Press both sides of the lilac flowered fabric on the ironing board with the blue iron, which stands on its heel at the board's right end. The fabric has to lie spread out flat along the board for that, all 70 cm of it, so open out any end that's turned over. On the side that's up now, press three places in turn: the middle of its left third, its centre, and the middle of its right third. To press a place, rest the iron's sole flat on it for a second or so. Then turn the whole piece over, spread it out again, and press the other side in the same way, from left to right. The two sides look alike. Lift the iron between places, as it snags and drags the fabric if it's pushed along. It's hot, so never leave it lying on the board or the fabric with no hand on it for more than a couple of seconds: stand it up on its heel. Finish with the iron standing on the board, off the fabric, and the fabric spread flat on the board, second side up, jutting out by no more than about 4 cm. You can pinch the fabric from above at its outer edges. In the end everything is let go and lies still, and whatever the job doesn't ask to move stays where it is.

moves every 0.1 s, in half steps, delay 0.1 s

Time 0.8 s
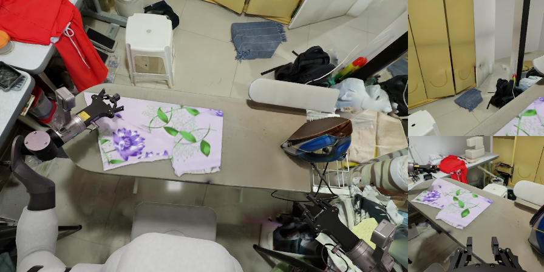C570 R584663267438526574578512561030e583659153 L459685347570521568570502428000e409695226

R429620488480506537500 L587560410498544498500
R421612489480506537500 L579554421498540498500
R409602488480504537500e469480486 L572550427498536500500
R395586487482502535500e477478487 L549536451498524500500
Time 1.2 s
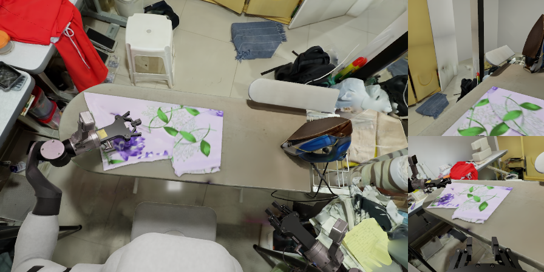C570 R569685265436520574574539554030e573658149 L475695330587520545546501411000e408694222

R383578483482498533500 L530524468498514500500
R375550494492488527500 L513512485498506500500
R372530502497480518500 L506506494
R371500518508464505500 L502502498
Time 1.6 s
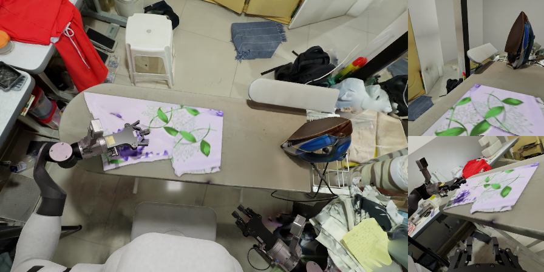C570 R545698263428515567563555555030e573660151 L479698326589521540541500409000e408694222

R368476528518452497500
R366460536525442490500e606596596
R366454538527440488500e611608635
R380458542529442480500
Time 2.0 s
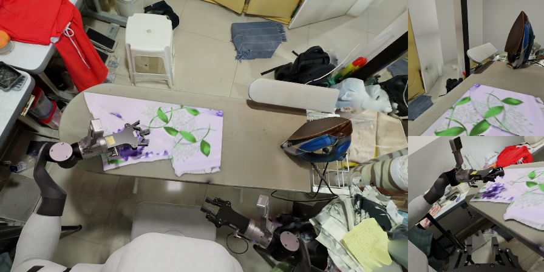C570 R518693269408513538539544581030e587675167 L479698326589521540541500409000e408694222

R392462543529446476500
R429476549528456468500
R457488551530464460500 Le490494501
R493506555531476448500 Le490494501
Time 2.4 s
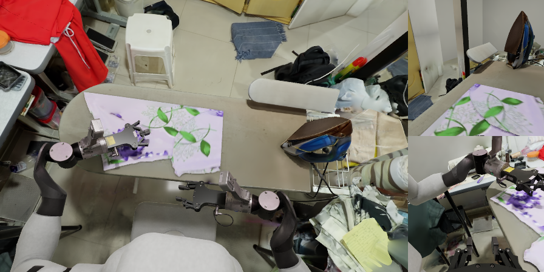C570 R502690278405530511518523596030e600688201 L479698326589521540541499409000e407694222

R520514557530484442500
R534520556530488438500
R538522558532490438500
R535520552530492442500
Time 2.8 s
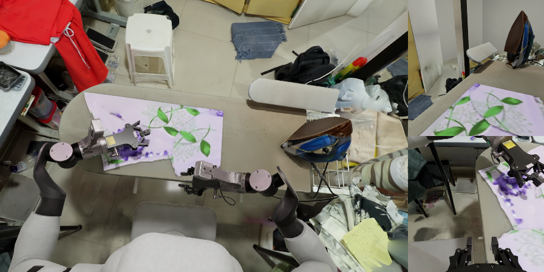C570 R508695289425565513514496599030e608682227 L479698326589521540541500409000e407693222

R533518548527492446500
R522510533518494463500
R513504523511496477500e513452549
R507502510505498490500e511468523
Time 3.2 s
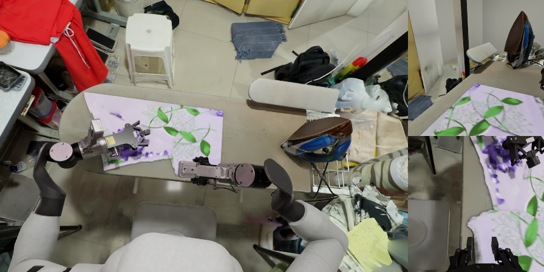C570 R512699295445581519506481598030e612673242 L479698326589521540541500409000e407693222

R506500508
hold
hold
hold
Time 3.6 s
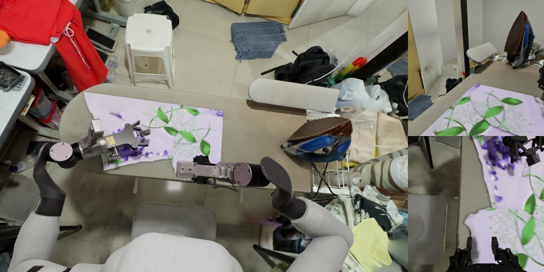C570 R513699296446582521506479598030e613671244 L479698326589521540541500409000e406693222

R502512502
R502524502
R506548502
R508566501
R506560498
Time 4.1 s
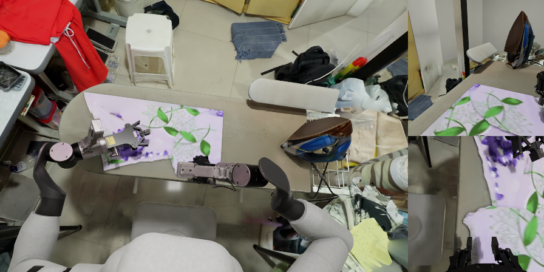C570 R514706298446582522506478597030e613672242 L479698326589521540541500409000e406693222

R504546496
R502532498
R502528498
R502518498498498500470
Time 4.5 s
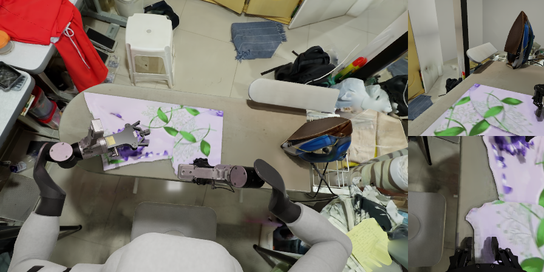C570 R514713297446582521506479598030e613674238 L479698326589521540541500409000e406693222

R502510498498500500470
R502506498500500500481
R500504498500500500491
R500502498500500500491
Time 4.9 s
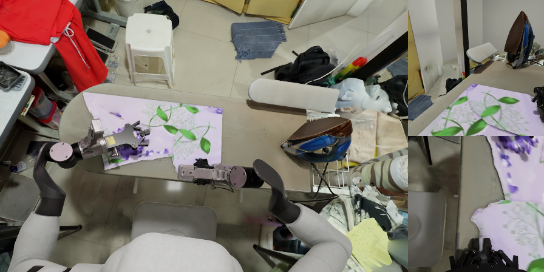C570 R514714297446582521505479598009e613674238 L479698326589521540541500409000e406693222

R500502498500500500491
hold
hold
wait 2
R502492500501500508491 L508504499
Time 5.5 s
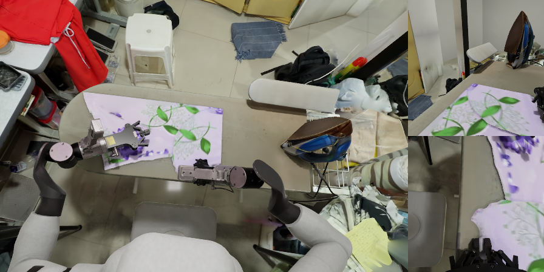C570 R514714297446582521505479598009e614674236 L479698326589521540541500409000e407693222

R504484500501500516491 L516506499
R510464501502500534491 L540510499
R514448501503502548491 L558512500
R530446502502504558491 L584508495
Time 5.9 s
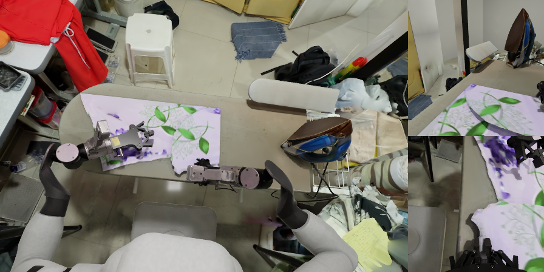C570 R514706297428566521509479597009e617673227 L486701326589521540541500409000e410695223

R538446500502502564491 L598504494
R546458501502504560491 L606492491
R544468501501504554491e490512437 L606484491
R540476497501502548491e479526451 L600476492
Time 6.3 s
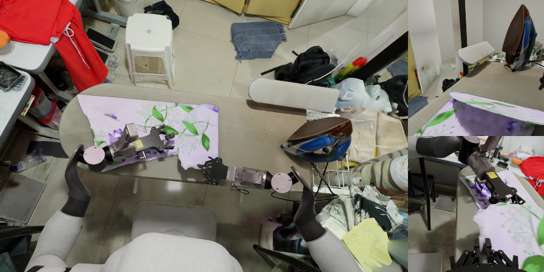C570 R521694296406527522517482597009e619671212 L505701325589522540541500409000e417699225

R536478500501504546491 L594474492
R528486496500502532521 L568470494
R520494493499502518521 L546468495
R522496471501502510518 L536466500
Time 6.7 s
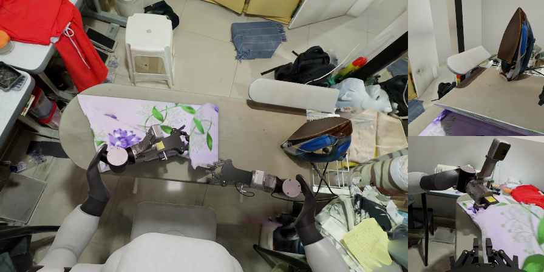C570 R527690295403504523522486596026e617673204 L519697324589521540541499409000e425701229

R529498448500500506505 L540464497
R534504440 L560462496
R536504442e511456447 L576462495
R535504452e507464455 L596464492
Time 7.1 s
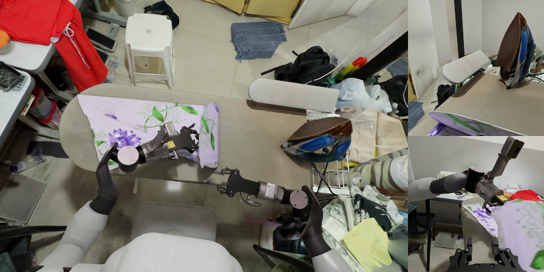C570 R533690284403501523523486596030e619667197 L530691323589522540541499409000e432703233

R532502464 L604470491
R531502478 L606490489
R531502486 L604506491
R526502492 L578512493e530496524
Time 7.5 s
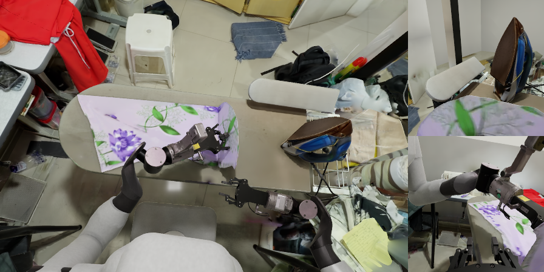C570 R539690279403501523522486596030e620662192 L550689322589521540541500409000e442703239

R518502495 L554508495e510494525
R508500499e508484501 L522506499
R504500502e508486505 L508500499
hold
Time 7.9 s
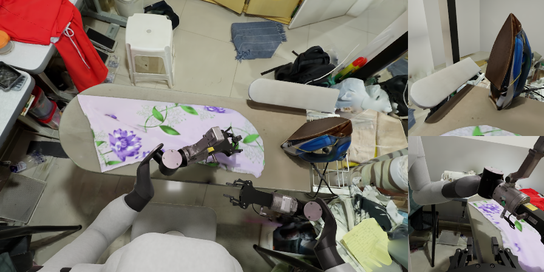C570 R541690279403502523522486596030e621660191 L557690321589521540541499409000e446703241

hold
hold
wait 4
R510500503500508500522 L488494495500500500532
R520500507500516502522 L475488488500500500532
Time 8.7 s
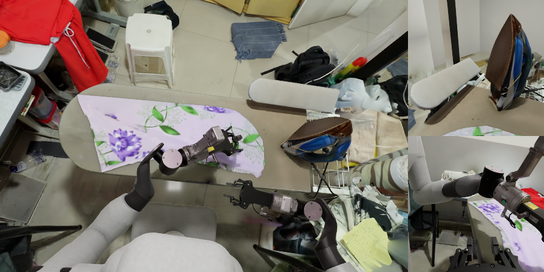C570 R542690279403502525525486596036e621659189 L557689321589521539540500409006e444703241

R547500511500534504515 L441474480500498500526
R567500516502550506500 L412464473500496500507e432500474
R585502517501562508500 L386470501496486502500e430498470
R593500518501568510500 L374484530494476506500
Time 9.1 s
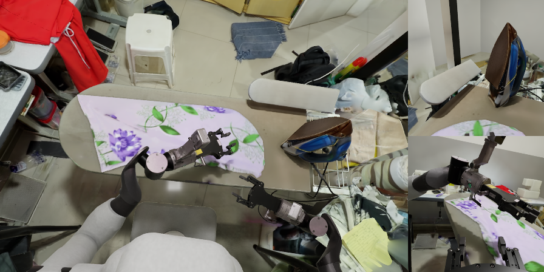C570 R555690283416497555555486583051e613658176 L541683318588522542544498410032e436703237

R595500518503570510500 L369490550492470506500
R595500520503570510500 L367492556490468507500
R595498520503568510500 L366494561490468507500
R595496520503568510500 L365492559490468505500
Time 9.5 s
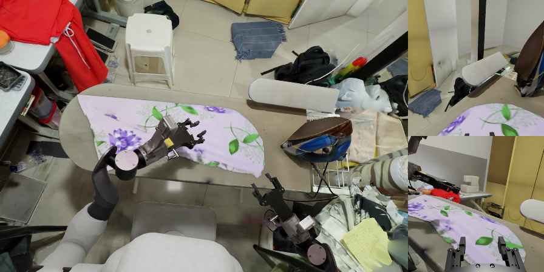C570 R575690288453492588588490546051e595661160 L515682329576529558562495422032e429702233

R595496518503570510500e389538463 L365494559490466505500
R591494518503568510500e386546477 L365494559490466507500
R591488520505568512500 L365492559490466507500
R591486520505568512500 L366488563492466506500
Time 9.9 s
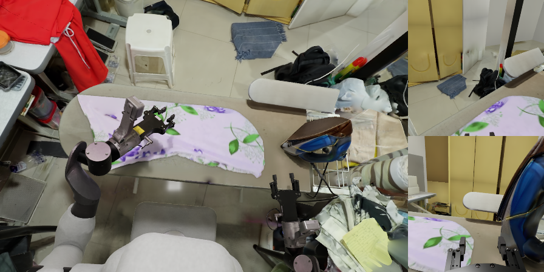C570 R595690292502490599600496497051e575669156 L488681340559537571579492439032e426701233

R589486518505568510500 L368490562492468506500e476488532
R589484518505568510500 L366490561490468507500e466482536
R581482519507564510500e461568555 L362490561490466507500
R573482517507558510500e488566565 L364490561490466507500
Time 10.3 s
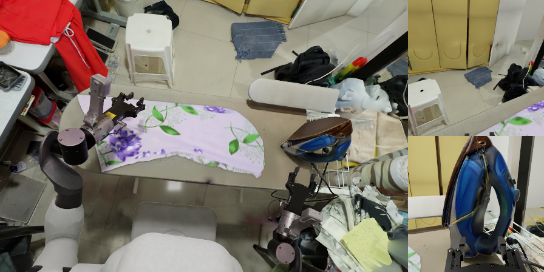C570 R615689294551490586586502449051e561681162 L463680352541544580590490459032e419697239

R543486517504536506500 L360494561491466511500
R527488514504522504500 L359492559491468511500
R514496507502510502500e531510514 L363490559491468509500e440446536
R504498504e548496499 L361488559491468509500
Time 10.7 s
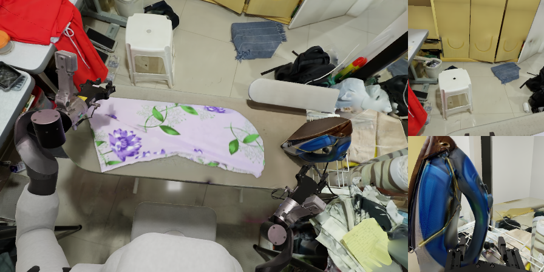C570 R622687296567490574574506433051e560688170 L435679364520553583598493481032e406688247

R496498504 L363490559491468509500
L367490558490468507500
L379490554490470507500
Re530492496 L389490549492472504500
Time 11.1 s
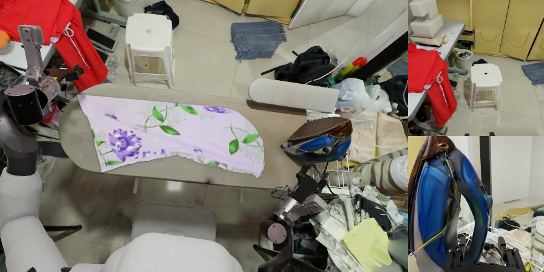C570 R622687297566490574575505434051e566688169 L409678375498559581600498504032e400679255

Re534492496 L424492535494482502500
L451494521496488502500e477462513
L477496509498494502500e478472501
L486498503
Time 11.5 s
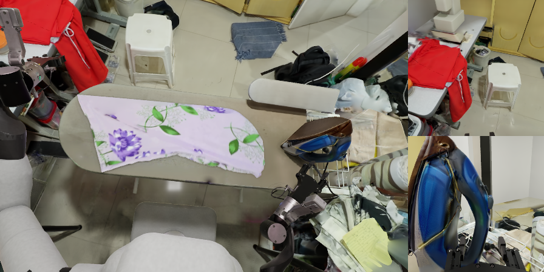C570 R621687297566490574575505434051e568687169 L398677380489562578599500514032e398673260

hold
hold
hold
hold
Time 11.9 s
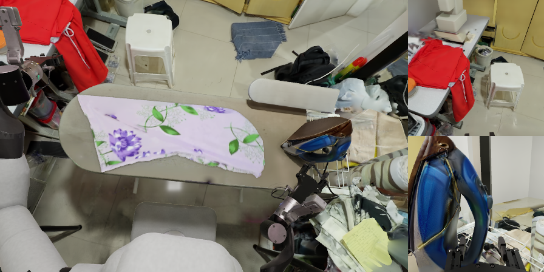C570 R622687297566490574575505434051e569687169 L398677380489562578599500514032e397672260

hold
hold
R511498511
R522498525
R539492544
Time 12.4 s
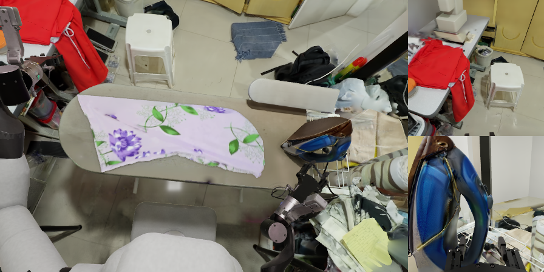C570 R623687299566491574575505434051e571688172 L398677380489562578599500514032e397672260

R550490557
R543488549
R534490538
R519494521500502500460
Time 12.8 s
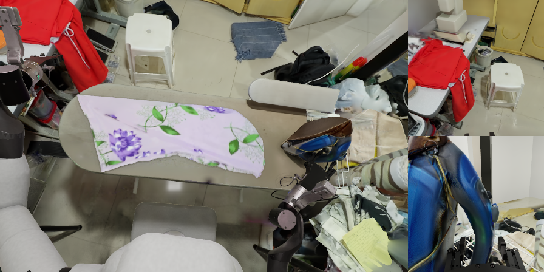C570 R631686308566491574575505434051e575692179 L398677380489562578599500514032e397672260

R508494507500502500460
R502498502500500500460
R502498500500500500461
R502498500500500500461
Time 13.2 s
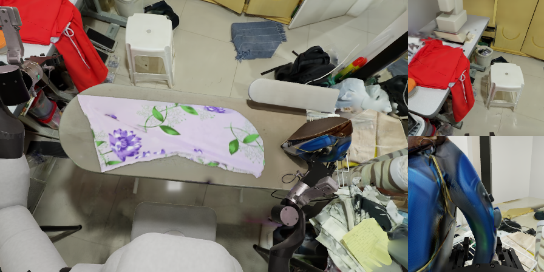C570 R632686309566491574575505434040e576693181 L398677380489562578599500514032e397672260

R502498500500500500461
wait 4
R500482500500498494490
R500466500501494486490
R488436503502486474490
R474414506504480468490
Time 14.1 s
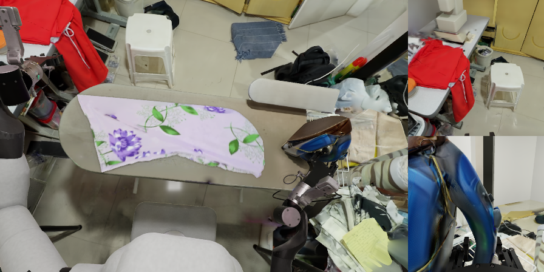C570 R632682309562487577578498437040e579692179 L398677380489562578599500514032e397672260

R433418512508478467490
R397434518510480471490
R367442526512476473490
R359442527512476471490
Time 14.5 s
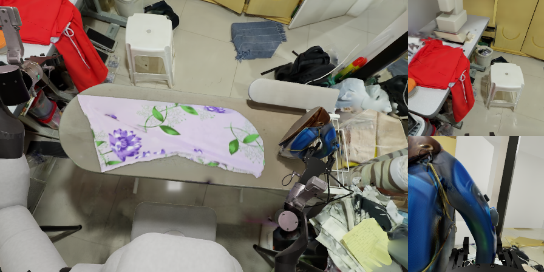C570 R614672313546474585584480449041e582689178 L398677380489562578599500514032e397672260

R357440527514476471490e491516519
R357438527514476473490e490520527
R359442525514476475490
R359444525512476473490
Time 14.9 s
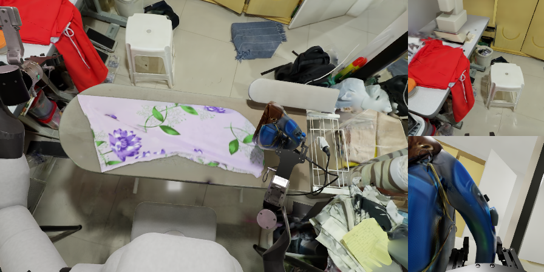C570 R586664318524462589585464461041e583691181 L398677380489562578599500514032e397672260

R357450523510476469490
R357452521510476467490
R357460521510476467490
R359466521510478467490e496524556
